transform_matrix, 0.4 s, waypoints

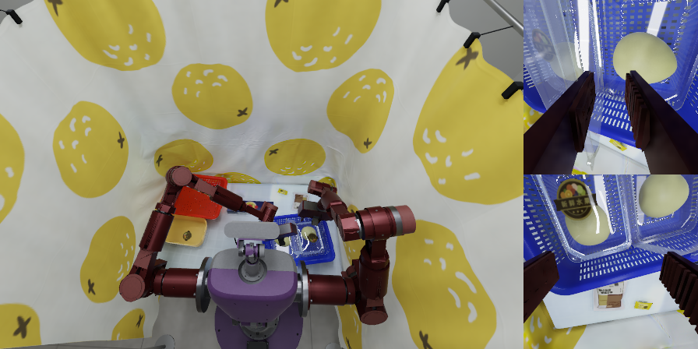R 338 -248 204, 2 13 -99, 6 99 13, 73. L 270 -131 156, 19 -37 -91, -12 91 -40, 21. Camera -116 -42 1310, 54 3 -84, 4 -100 -1
right matrix: -0.998 0.060 0.022 0.338 0.062 0.989 0.134 -0.248 -0.014 0.135 -0.991 0.204; gripper: 0.073
left matrix: -0.975 -0.116 0.191 0.270 -0.182 0.910 -0.373 -0.131 -0.130 -0.398 -0.908 0.156; gripper: 0.021

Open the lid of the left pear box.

right matrix: -0.999 -0.020 0.030 0.340 -0.017 0.994 0.110 -0.249 -0.032 0.109 -0.994 0.213; gripper: 0.074
left matrix: -0.973 -0.111 0.200 0.272 -0.185 0.895 -0.406 -0.137 -0.134 -0.432 -0.892 0.164; gripper: 0.024
